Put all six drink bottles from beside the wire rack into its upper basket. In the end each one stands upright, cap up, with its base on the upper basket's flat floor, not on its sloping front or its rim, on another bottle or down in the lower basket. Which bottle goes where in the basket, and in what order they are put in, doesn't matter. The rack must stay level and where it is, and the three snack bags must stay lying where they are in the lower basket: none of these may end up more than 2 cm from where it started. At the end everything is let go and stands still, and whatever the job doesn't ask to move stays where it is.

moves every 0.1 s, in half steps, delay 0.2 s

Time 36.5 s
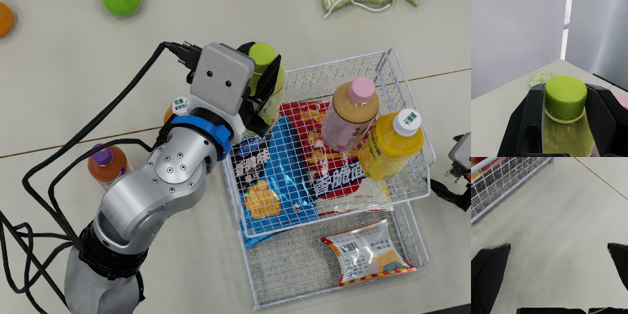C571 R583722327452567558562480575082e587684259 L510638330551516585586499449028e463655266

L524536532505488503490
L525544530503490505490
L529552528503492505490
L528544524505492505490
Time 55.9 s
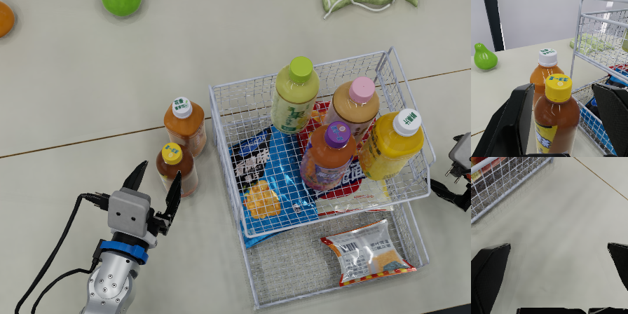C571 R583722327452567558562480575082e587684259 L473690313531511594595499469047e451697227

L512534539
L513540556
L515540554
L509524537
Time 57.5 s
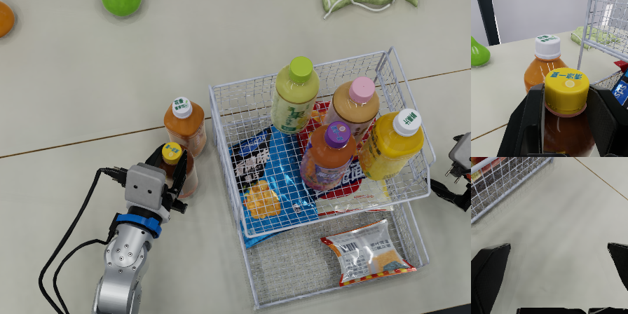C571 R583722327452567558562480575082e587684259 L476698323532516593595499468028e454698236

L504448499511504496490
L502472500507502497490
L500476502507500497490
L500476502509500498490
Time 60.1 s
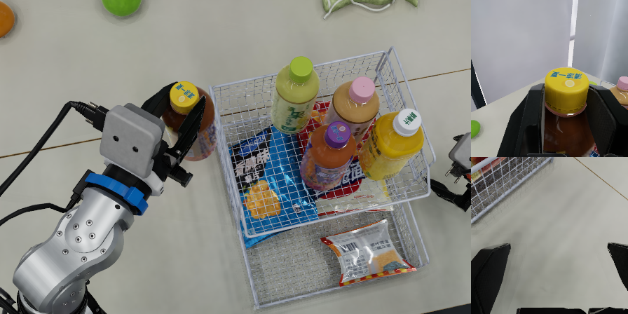C571 R583722327452567558562480575082e587684259 L492630315551507586586503449028e452661259

L562520507489500502490
L563530503
L558544504
L540542506
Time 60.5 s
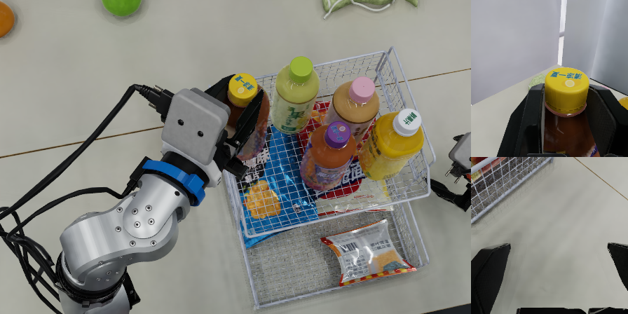C571 R583722327452567558562480575082e587684259 L504631315553510584585501447028e460659265

L516550520498492502490
L499562536498484500490
L496564540498484502490
L489558543500484502490
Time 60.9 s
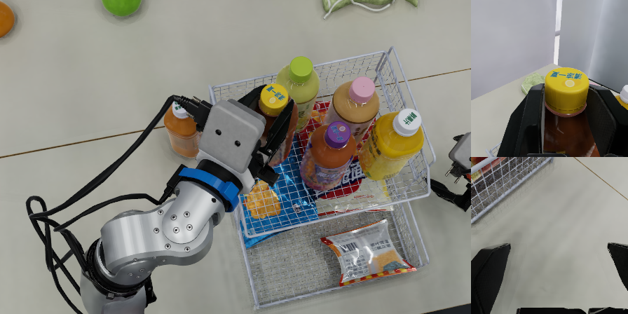C571 R583722327452567558562480575082e587684259 L510640317551511585586500449028e463665267

L483554541502486502490
L481558543499486504490
L484548536501488504490
L489530524502492502490
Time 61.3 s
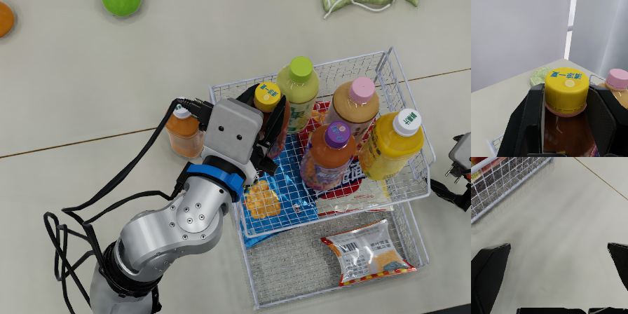C571 R583722327452567558562480575082e587684259 L508650323545512589589499455028e463672266

L492530519500494502490
L495528513
L493530513
L494526511500496502490
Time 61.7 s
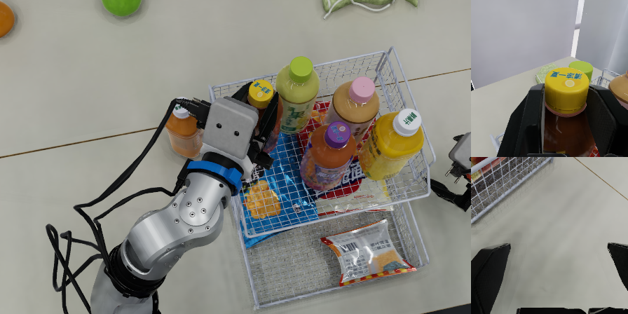C571 R583722327452567558562480575082e587684259 L507655326542511590591499458028e463676264

L494522509
L494520509
L494520509501496504490
L494520509
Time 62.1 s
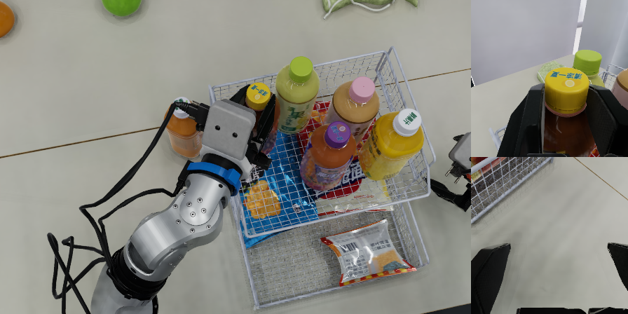C571 R583722327452567558562480575082e587684259 L507659327542511590591499458028e462679263

L494516509
L494510507500496502520
L495506505500496502520
L495506505498498502516
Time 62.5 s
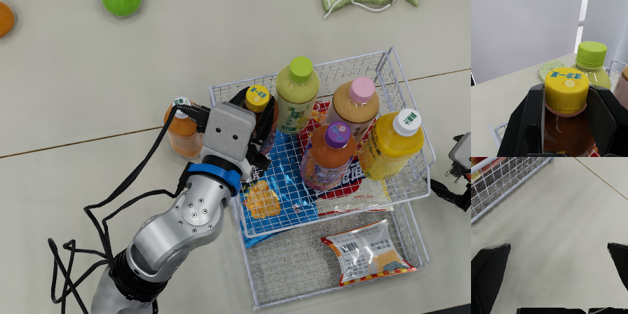C571 R583722327452567558562480575082e587684259 L506660328541511591591500459030e462680262

L495516505495498505500
L497518505495498505500
L495516505495498505500
L497514504
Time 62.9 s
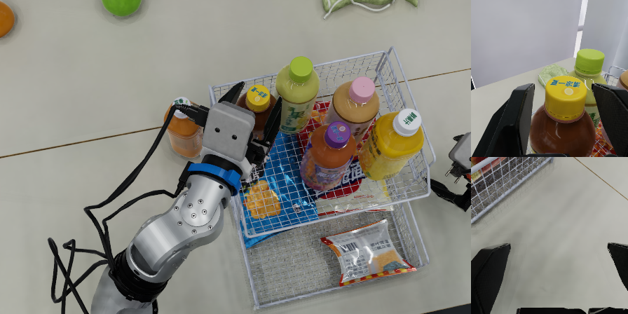C571 R583722327452567558562480575082e587684259 L506659328541509591591500459047e462680262

L500510502
L500504500
hold
hold
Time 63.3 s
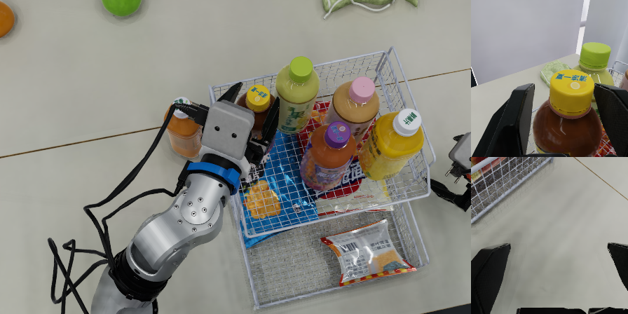C571 R583722327452567558562480575082e587684259 L506661328540511591591500460047e462680262

hold
L494498480500504500500
L487496463500508500500
L470490447500514498500
L454486444501514496500
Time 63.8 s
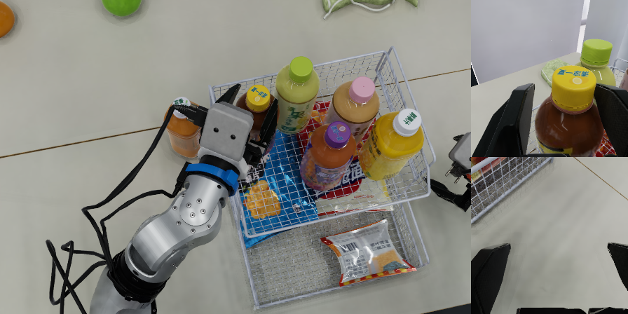C571 R583722327452567558562480575082e587684259 L504661326541512590591501459047e460680261

L466488458500512498500
L464502478503510496500
L450518494503506496500
L440518504
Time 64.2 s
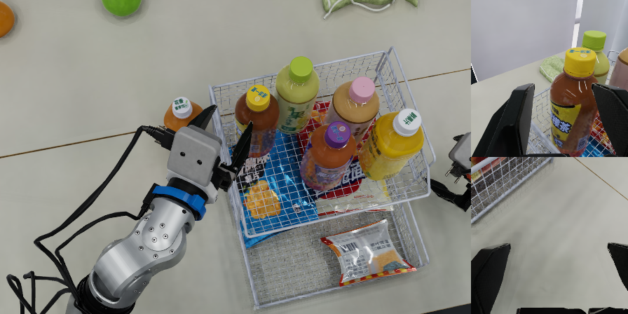C571 R583722327452567558562480575082e587684259 L497661319547512587588500453047e453681254

L448522514504498499500
L450536522504496499500
L447552530502494498500
L463536521
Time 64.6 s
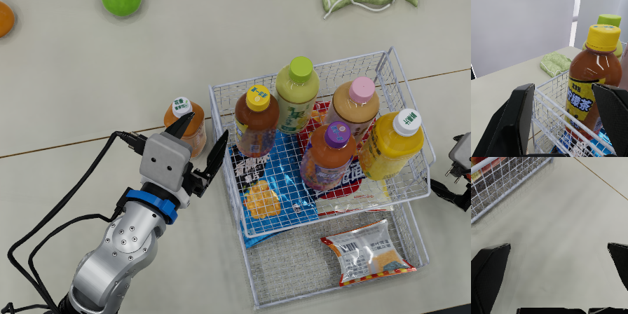C571 R583722327452567558562480575082e587684259 L488667321547512588588499453047e449684248

L467538524504496501500
L468548526504496501500
L463558531502494500500
L473542523
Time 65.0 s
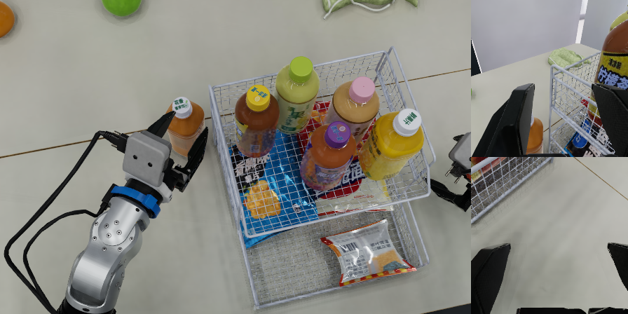C571 R583722327452567558562480575082e587684259 L482676325545511589589499455047e449687245

L480536518
L485532515502498500500
L485532513
L487526512
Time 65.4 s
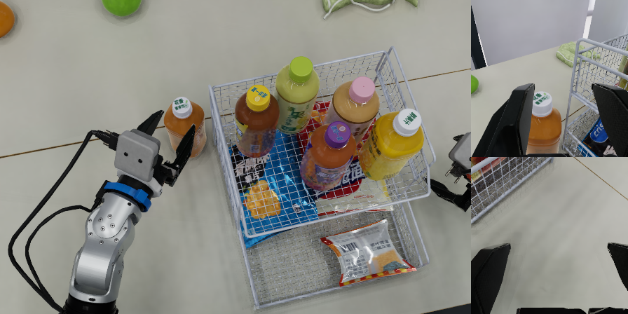C571 R583722327452567558562480575082e587684259 L478684329543511590590499457047e451689244

L490520508
L493516507502498500500
L495512505
L495512505
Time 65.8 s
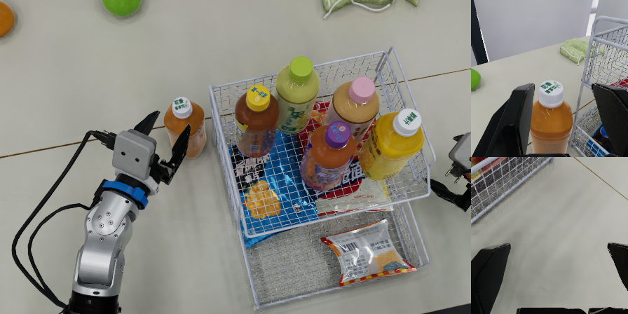C571 R583722327452567558562480575082e587684259 L476688331542511590591500458047e452691245

L495514505
L495512505
L497506504
hold
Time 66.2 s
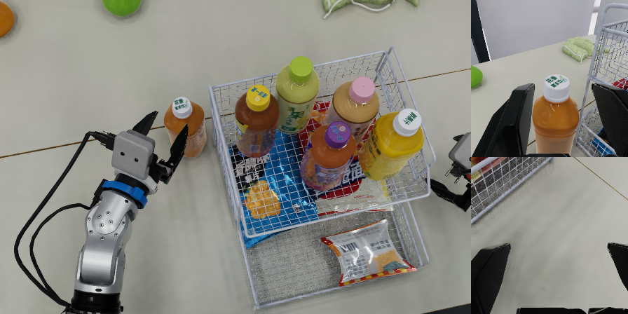C571 R583722327452567558562480575082e587684259 L475690332542511590591500458047e452691245

L502496500
L502494498
L502494498
L502494498
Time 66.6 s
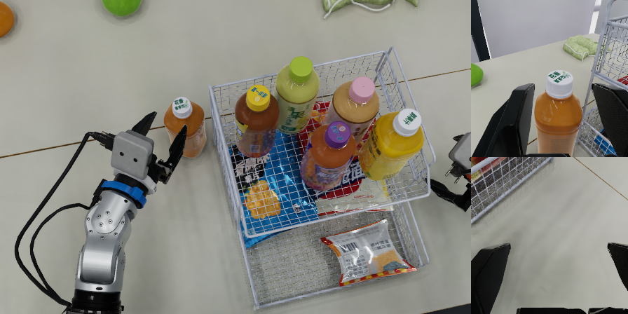C571 R583722327452567558562480575082e587684259 L475691332542511590591500458047e453691245

L502496500
hold
hold
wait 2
L508516520
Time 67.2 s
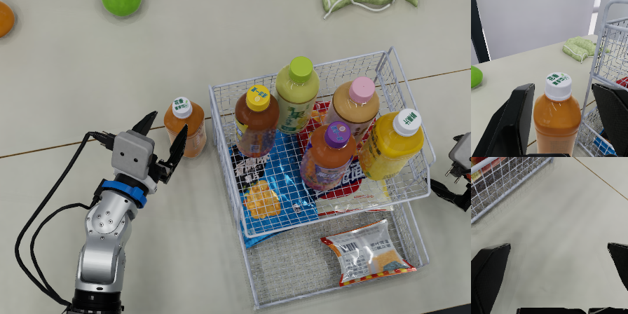C571 R583722327452567558562480575082e587684259 L475691332542510590591500458047e454691246

L514532540
L520540551
L519542549
L508528532
L505522517497498504495
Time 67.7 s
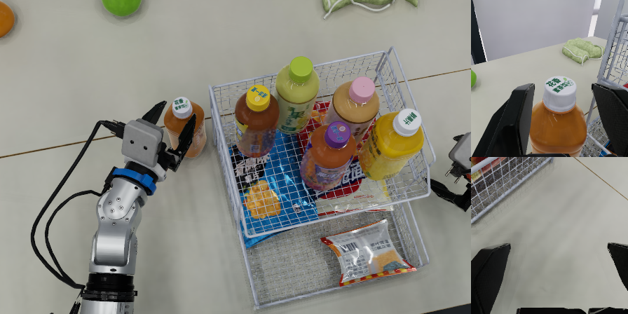C571 R583722327452567558562480575082e587684259 L479695340542509590591499458047e458691251

L502510509500498502494
L505504505500500502460
L505500503500500502460
L504500503500502502472
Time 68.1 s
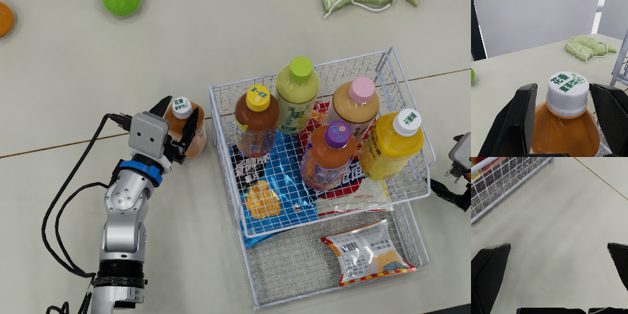C571 R583722327452567558562480575082e587684259 L479697342541509591591498459030e461691254

L504500503500502502472
L504500501500500502472
L502488498
L500476498
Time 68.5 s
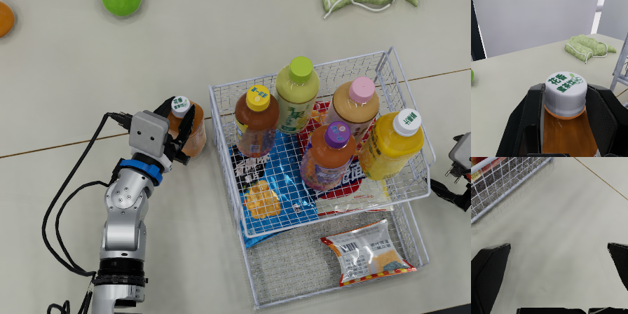C571 R583722327452567558562480575082e587684259 L479697342542510590591499458029e461690254

L495452493502504500490
L494430489504506499490
L498436491507504497490
L505452497507504495490
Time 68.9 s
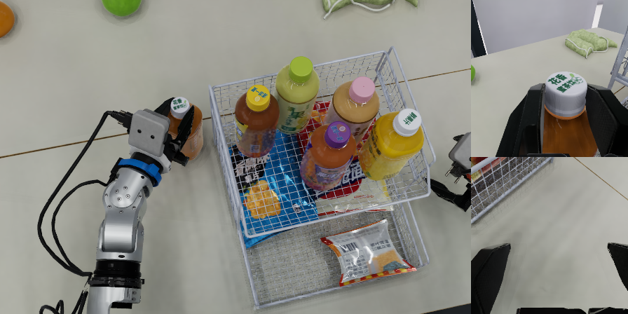C571 R583722327452567558562480575082e587684259 L478695340542515590591500458029e459689254

L506466501507502495490
L500470502507500495490
L499468504509500496490
L497470504509500496490
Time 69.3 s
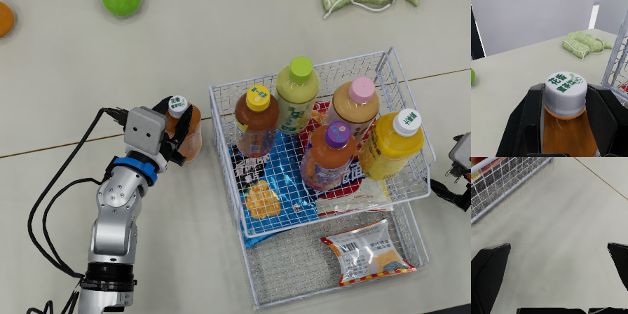C571 R583722327452567558562480575082e587684259 L478693340543515589590499457029e457688253

L497478504509500498490
L500486502
L500492502
hold
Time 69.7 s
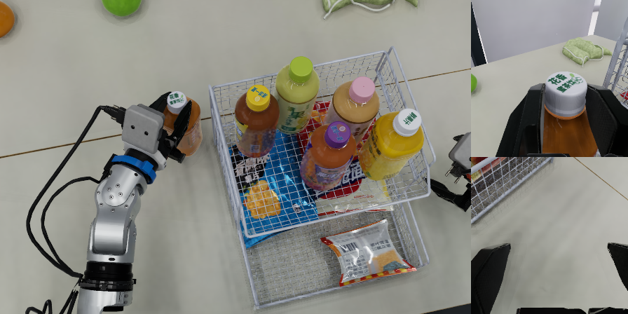C571 R583722327452567558562480575082e587684259 L478689340543511590590500457029e457688253

hold
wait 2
L496474489500502500490
L492446480500506500490
L494412462500512500490
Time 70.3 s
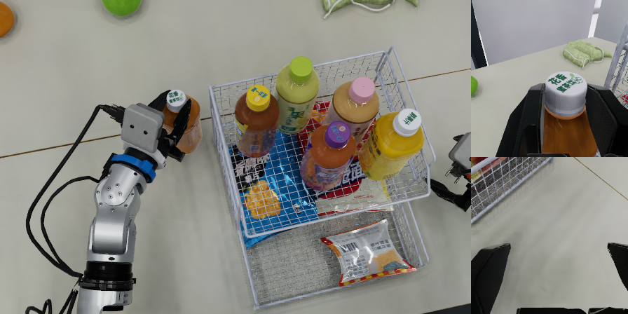C571 R583722327452567558562480575082e587684259 L478688340543511590590499457029e455687253

L496392452500514500490
L502388441498518500490
L505390438496518497490
L509394437496518497490
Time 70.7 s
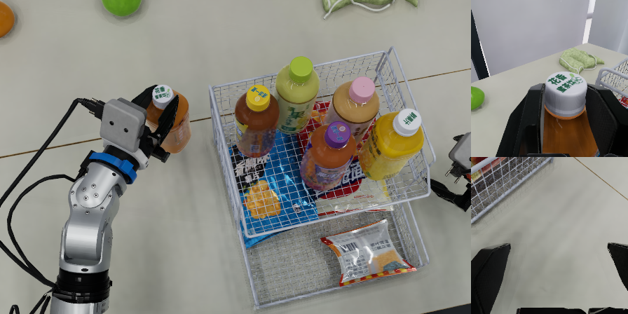C571 R583722327452567558562480575082e587684259 L475670333548510587587501452029e450680251

L513396435496520497490
L527402436496520497490
L535408440495518497490
L556416446492518498490
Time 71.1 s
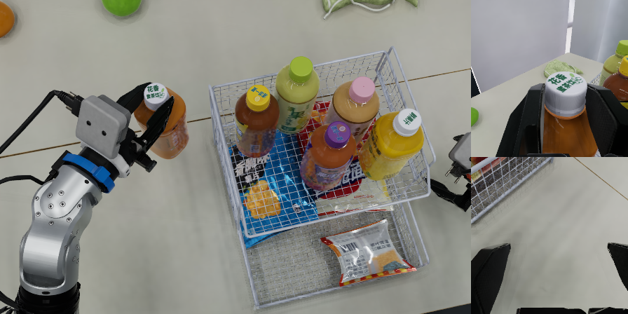C571 R583722327452567558562480575082e587684259 L477649322558509581581502442029e446669251

L565424452492516498490
L567452465490514498490e531462537
L562474476490510498490
L559484483490508500490
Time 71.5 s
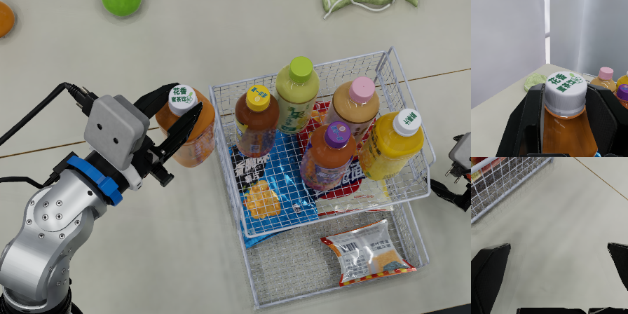C571 R583722327452567558562480575082e587684259 L490631312568508573573503432029e448659255

L532490492492504498490
L537498491492506498490
L549506490492506498490e514494511
L563502482494510499490e518492512
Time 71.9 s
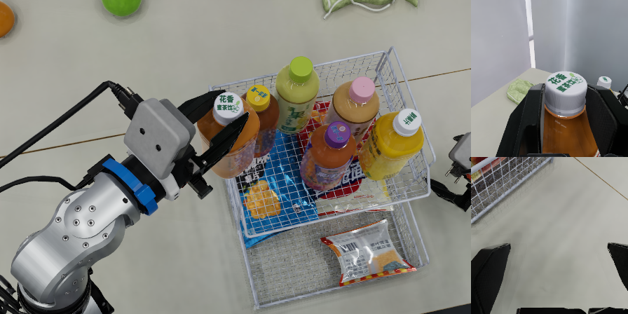C571 R583722327452567558562480575082e587684259 L499627309571509570570502429029e453655260

L560522486494508499490
L552544494494504499490
L535570507494496501490
L521582517496488501490
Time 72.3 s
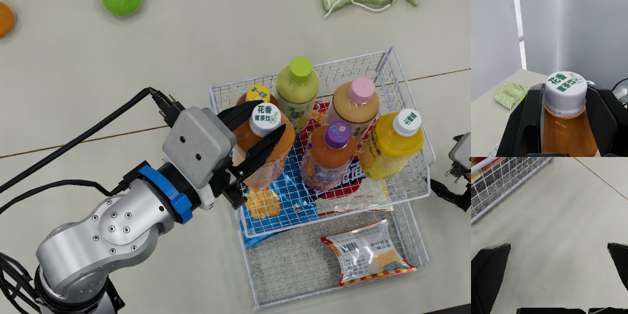C571 R583722327452567558562480575082e587684259 L511629304576509565565502424029e456657262

L510582522498484500490
L503582523498482500490
L499574524500482500490
L495568525500482500490
